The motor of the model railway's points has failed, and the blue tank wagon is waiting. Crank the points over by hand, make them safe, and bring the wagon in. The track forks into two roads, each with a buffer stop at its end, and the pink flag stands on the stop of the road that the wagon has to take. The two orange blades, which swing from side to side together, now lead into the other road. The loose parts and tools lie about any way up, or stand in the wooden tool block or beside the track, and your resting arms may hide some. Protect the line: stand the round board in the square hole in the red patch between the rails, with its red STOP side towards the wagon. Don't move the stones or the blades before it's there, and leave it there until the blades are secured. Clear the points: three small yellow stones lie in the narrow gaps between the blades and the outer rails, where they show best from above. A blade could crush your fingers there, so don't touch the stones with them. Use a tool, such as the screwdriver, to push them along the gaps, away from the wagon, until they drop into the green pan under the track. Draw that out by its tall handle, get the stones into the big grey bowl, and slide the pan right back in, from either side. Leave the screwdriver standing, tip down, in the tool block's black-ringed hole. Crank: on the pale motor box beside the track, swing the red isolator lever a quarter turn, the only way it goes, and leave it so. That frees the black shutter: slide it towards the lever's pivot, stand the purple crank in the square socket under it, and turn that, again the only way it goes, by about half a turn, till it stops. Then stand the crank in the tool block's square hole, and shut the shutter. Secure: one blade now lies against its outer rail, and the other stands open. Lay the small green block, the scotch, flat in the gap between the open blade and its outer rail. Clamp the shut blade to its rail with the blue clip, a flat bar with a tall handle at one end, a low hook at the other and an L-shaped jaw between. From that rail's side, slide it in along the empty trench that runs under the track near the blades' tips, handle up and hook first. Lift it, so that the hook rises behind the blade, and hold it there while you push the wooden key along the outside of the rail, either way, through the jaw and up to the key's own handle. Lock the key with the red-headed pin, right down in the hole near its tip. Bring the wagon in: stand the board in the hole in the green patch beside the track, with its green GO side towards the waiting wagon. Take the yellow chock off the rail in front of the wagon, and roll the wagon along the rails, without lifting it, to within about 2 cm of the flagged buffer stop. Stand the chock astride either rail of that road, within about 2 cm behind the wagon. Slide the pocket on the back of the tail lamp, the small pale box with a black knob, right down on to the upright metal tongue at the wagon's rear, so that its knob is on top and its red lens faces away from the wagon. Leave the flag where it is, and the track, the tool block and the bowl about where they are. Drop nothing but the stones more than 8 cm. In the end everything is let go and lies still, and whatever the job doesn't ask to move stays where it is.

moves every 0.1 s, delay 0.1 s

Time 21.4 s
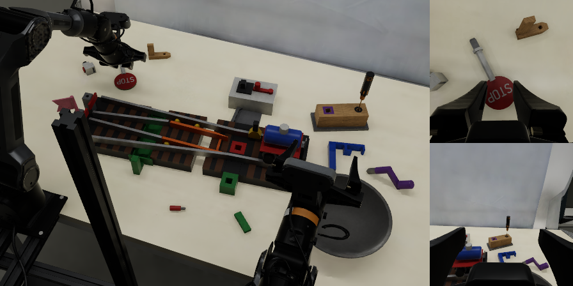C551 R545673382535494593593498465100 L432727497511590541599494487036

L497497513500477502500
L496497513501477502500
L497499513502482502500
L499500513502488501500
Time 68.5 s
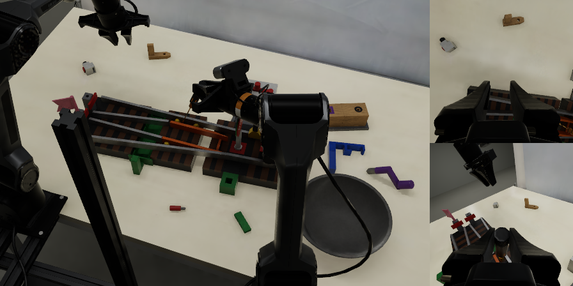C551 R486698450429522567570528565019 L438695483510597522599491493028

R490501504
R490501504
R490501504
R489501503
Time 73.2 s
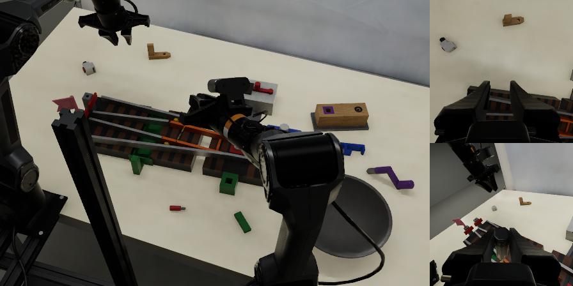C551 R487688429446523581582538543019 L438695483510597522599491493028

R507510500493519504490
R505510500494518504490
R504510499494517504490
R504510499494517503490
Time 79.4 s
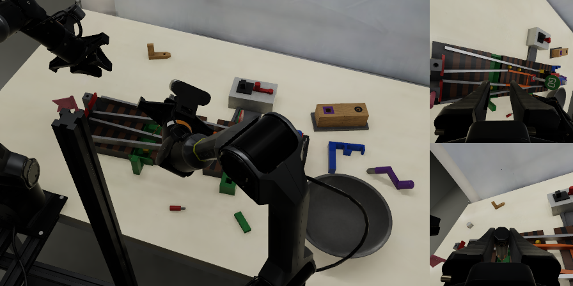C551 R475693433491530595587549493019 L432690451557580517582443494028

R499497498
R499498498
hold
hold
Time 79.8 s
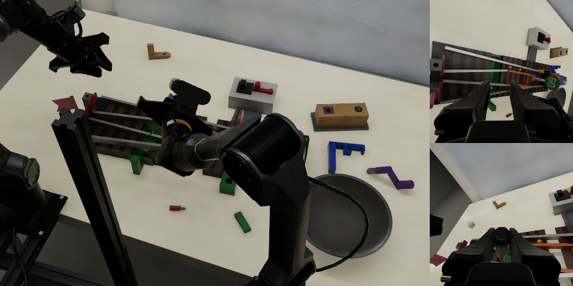C551 R475692433490530595586550493019 L432690451557580517582443494028

hold
hold
R510491503499501500490
R520482505498503500490
R531482509498505500490
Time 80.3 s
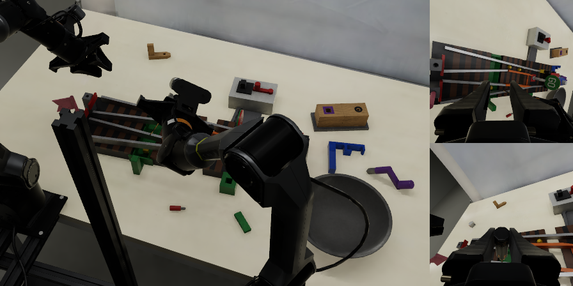C551 R476691433490531594586550493019 L432690451557580517582443494028

R539486512497507500490
R538491513497507500490
R539497513496507499490
R538500513496507499490
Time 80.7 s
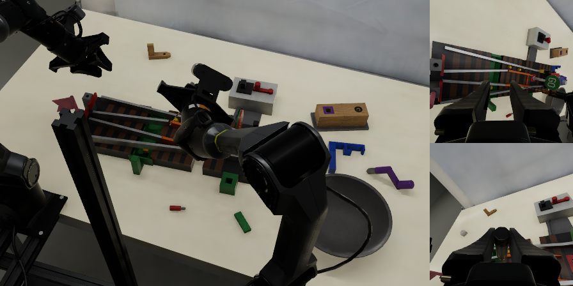C551 R488687436497534594585550485019 L432690451557580517582443494028

R536502513497506500490
R526501510498504500490
R519505509498504500490
R513507508
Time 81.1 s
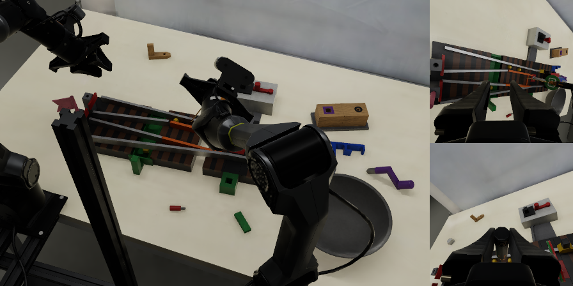C551 R499688439504539592584549476019 L432690451557580517582443494028

R511509509499502499490
R510511508
R508512507499502500490
R507510506
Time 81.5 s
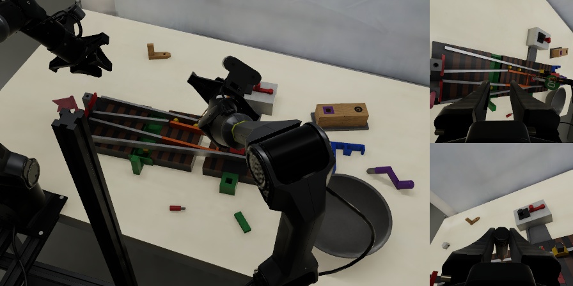C551 R502690441506539592583549474019 L432690451557580517582443494028

R507510505498502499490
R507510505
R507510505
R506508505
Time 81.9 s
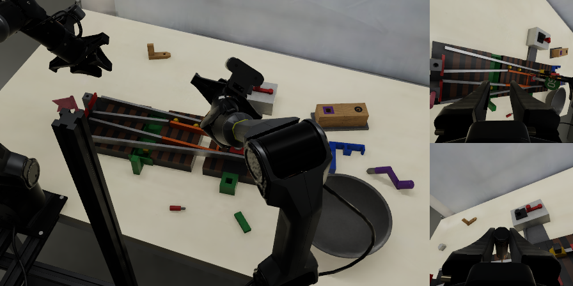C551 R504692442508540591583548472019 L432690451557580517582443494028

R504506504
R502505503
R501505502
R501505502
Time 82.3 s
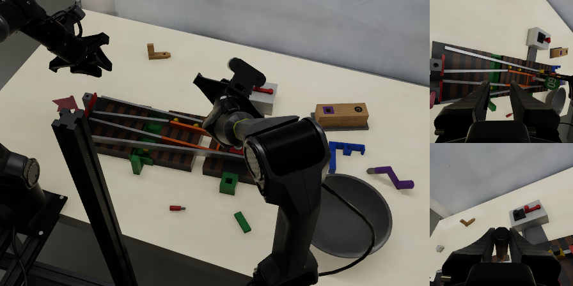C551 R505692443508540591583548471019 L432690451557580517582443494028

R501505502
R501505502
R501503501
hold
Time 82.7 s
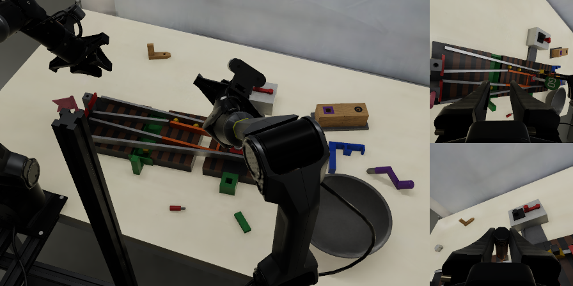C551 R506693443508541591583548471019 L432690451557580517582443494028

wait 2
R499501500
R499502501
R498504501
R498506501
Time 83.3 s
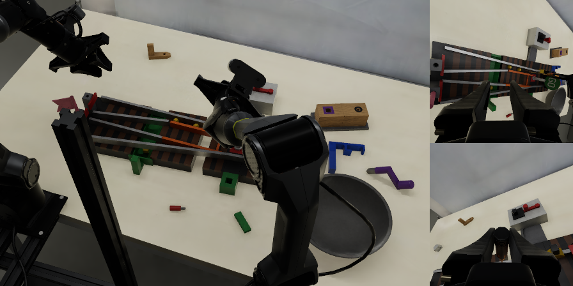C551 R506694443508541591583548471019 L432690451557580517582443494028

R497506501
R497506501
R498507500
R498507500
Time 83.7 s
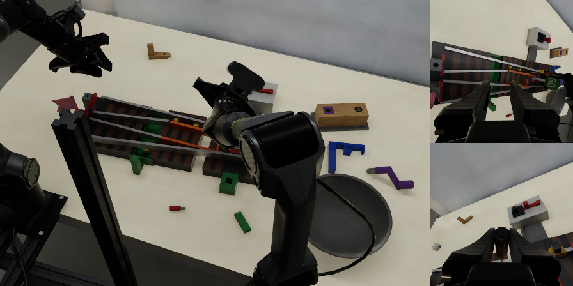C551 R505697444508542590583548471019 L432690451557580517582443494028

R497505500
R495502501
R494500501
R493498502
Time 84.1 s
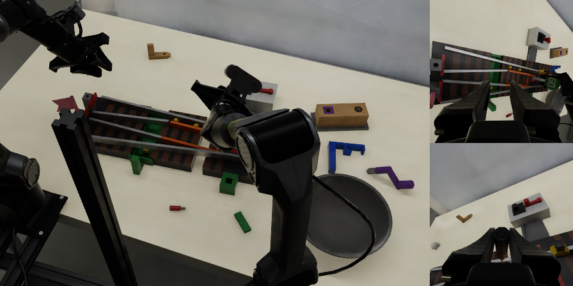C551 R503699444507542590583547471019 L432690451557580517582443494028

R493496503
R494496503
R494496503
R494496503
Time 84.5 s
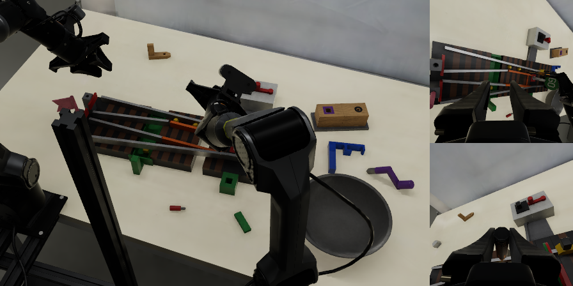C551 R501699445507542590583547471019 L432690451557580517582443494028

R494496503
R494496503
R494496503
R494496503
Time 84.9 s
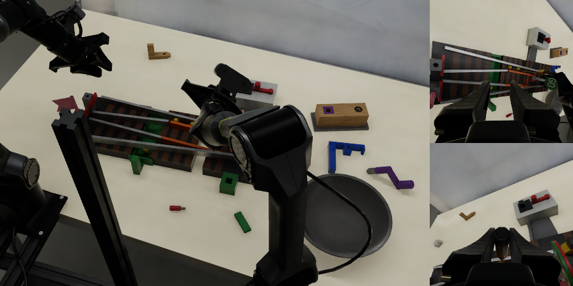C551 R498699446507542590583547471019 L432690451557580517582443494028

R494496503
R495496503
R495496503
R495495503
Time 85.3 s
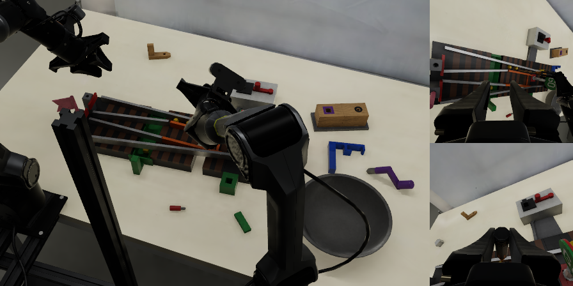C551 R496700446507542590583547472019 L432690451557580517582443494028

R497495503
R499495502
R500496501
R501496501
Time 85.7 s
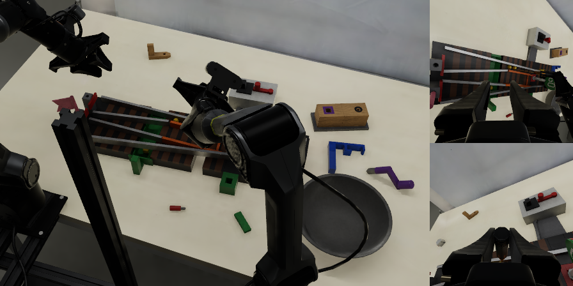C551 R494699447507542590583547472019 L432690451557580517582443494028

R501496501
R502496501
R502496501
R501497501
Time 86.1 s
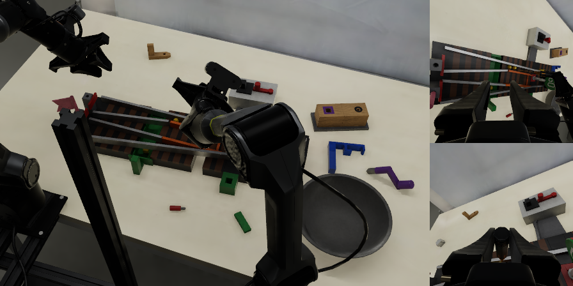C551 R494699447507542591584547472019 L432690451557580517582443494028

R501497501
R501497501
R501497501
R501498501
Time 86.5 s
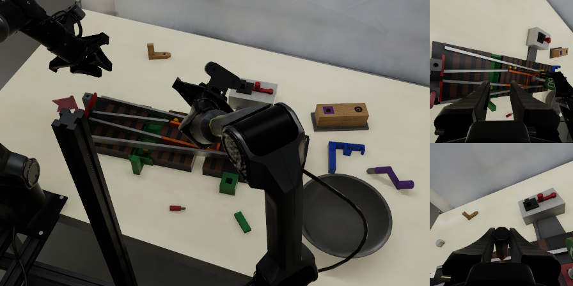C551 R494699447508542591584547471019 L432690451557580517582443494028

R501498501
R501498501
R501498501
R501498501
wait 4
R504498500
R507498499
R508498500
R509498500
R505498500
R501499500
R494501499
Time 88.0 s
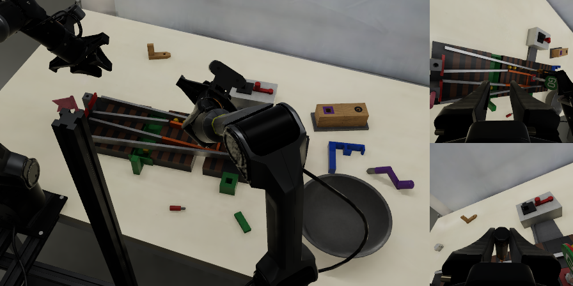C551 R497698448510540591583548470019 L432690451557580517582443494028

R489504499
R488504499
R489506499497498500490
R489508499497499500490
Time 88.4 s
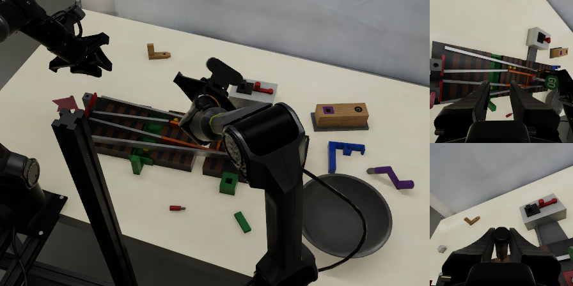C551 R495696449509539592583548471019 L432690451557580517582443494028

R489509499497499500490
R489508499497498499490
R489508498497498499490
R489508498497498499490
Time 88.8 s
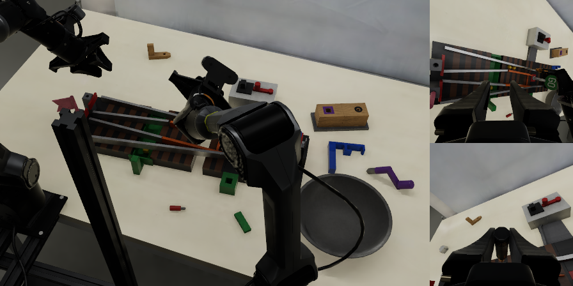C551 R492696450510539592582549471019 L432690451557580517582443494028

R489508498497498499490
R489509498497498499490
R489509499497498499490
R491509498497498499490
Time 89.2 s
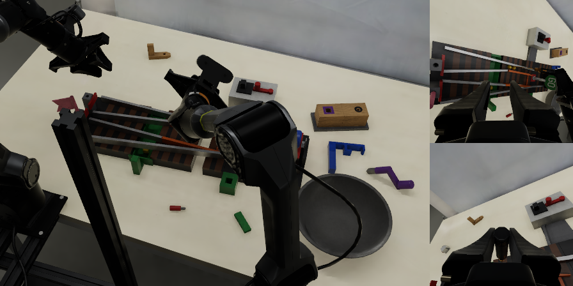C551 R490696450510538592582549471019 L432690451557580517582443494028

R494509497497498499490
R496509496497498500490
R496509496497498500490
R496509496497498500490
R496509496497498499490
R497509496497498499490
R497508497497498499490
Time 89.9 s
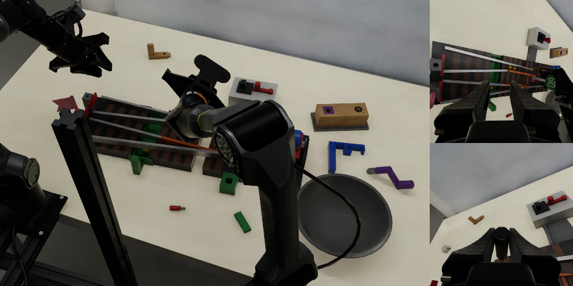C551 R489696451510538592582549471019 L432690451557580517582443494028

R497507497497498500490
R497506497497498500490
R498505497
R499504498
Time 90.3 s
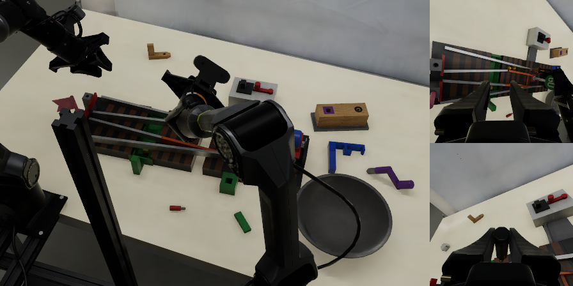C551 R488697450509539592583548471019 L432690451557580517582443494028

R499504498
R499504498
R498503498
R499503498
R500502499
R500502499
R499502499
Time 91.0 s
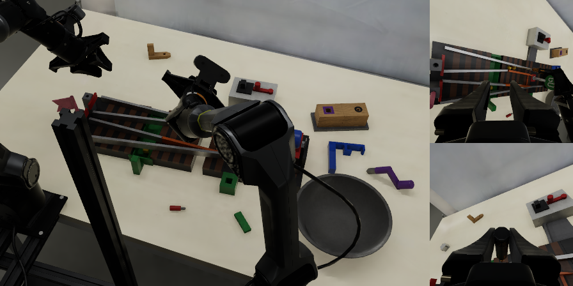C551 R489697450509540591583548471019 L432690451557580517582443494028

R499502499
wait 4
R504498498
R508494497
R511492496
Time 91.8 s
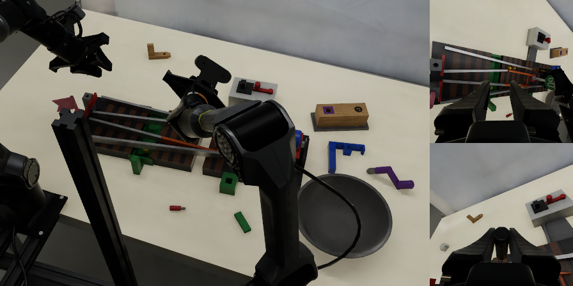C551 R490697450509540591583547471019 L432690451557580517582443494028

R511489497
R515483499504503501490
R516485499504503501490
R513486500504503502490
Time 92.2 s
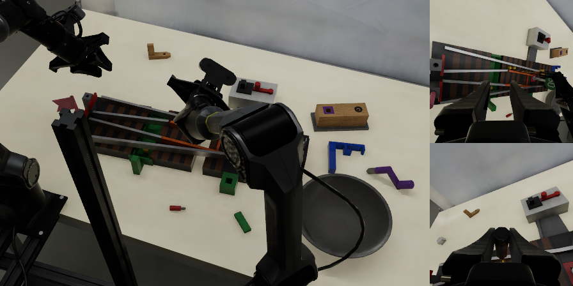C551 R492698447508544590584546471019 L432690451557580517582443494028

R510489502505502502490
R508491503505502501490
R507492503505501501490
R506493504504501501490
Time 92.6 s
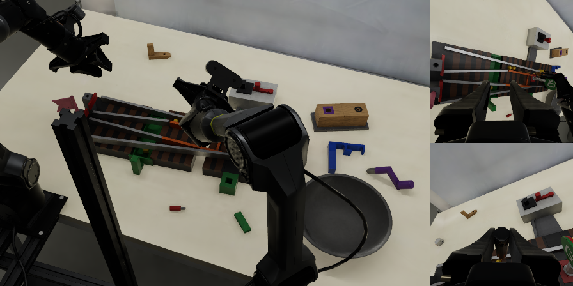C551 R495699446508544589583546470019 L432690451557580517582443494028

R505495504504502501490
R504493505504502500490
R502493505505501500490
R502494506505501500490
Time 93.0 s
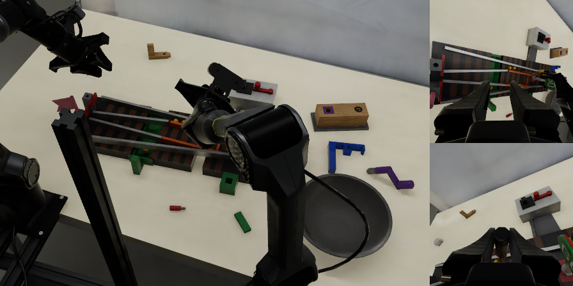C551 R495700445508544589583547470019 L432690451557580517582443494028

R502494506504502500490
R502493506504502500490
R502493506504502500490
R503493506504502500490
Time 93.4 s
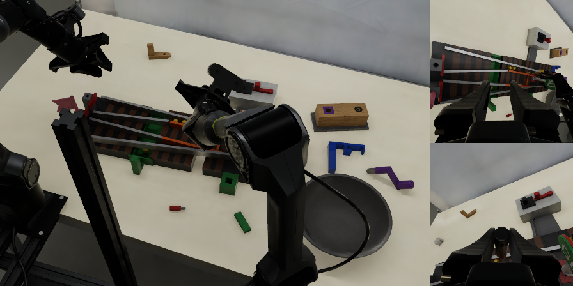C551 R495700445507543590583547471019 L432690451557580517582443494028

R503493506504502500490
R502493506504502500490
R502493506503502500490
R502493505503502500490
R502494504
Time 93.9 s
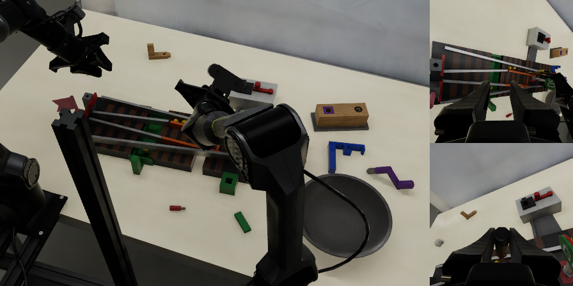C551 R495700445508543590583547470019 L432690451557580517582443494028

R501494503
R501494503
R500495502
R500496501
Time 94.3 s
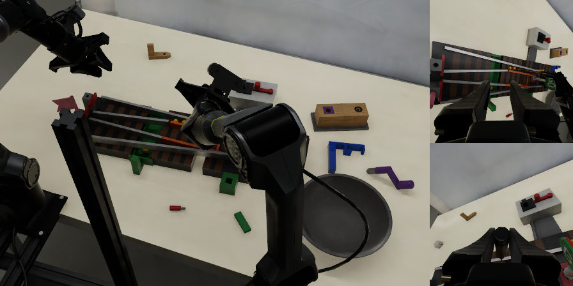C551 R496699446509542590583547470019 L432690451557580517582443494028

R500497501
R500498500
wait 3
R499498502499499501490
R498498504497498501490
R495498504497498501490
R492500502497498501490
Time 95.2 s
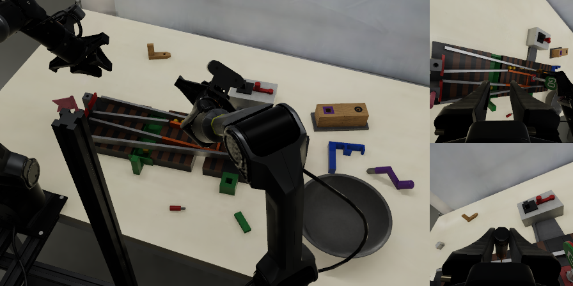C551 R495698447508541591583547471019 L432690451557580517582443494028

R491502501
R490503501
R490504501
R490505501
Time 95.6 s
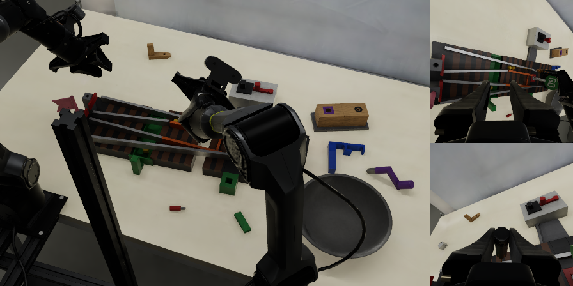C551 R493697449508541591583548471019 L432690451557580517582443494028

R490506501
R491506501
R491505501
R491505502
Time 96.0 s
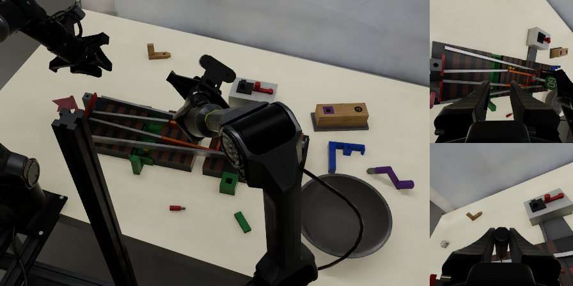C551 R490697449507542590583548471019 L432690451557580517582443494028

R492504502
R492504502
R492504501
R492505501
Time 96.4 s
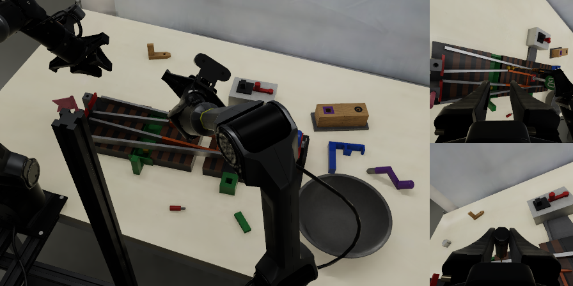C551 R487697450507542590583548472019 L432690451557580517582443494028

R492505501
R492505501
R494505501
R497505500
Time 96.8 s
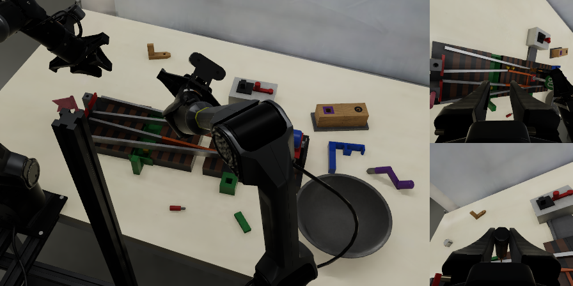C551 R485697451506542590583548472019 L432690451557580517582443494028

R499504500
R500504499
R500504499
R500504499
R500503499
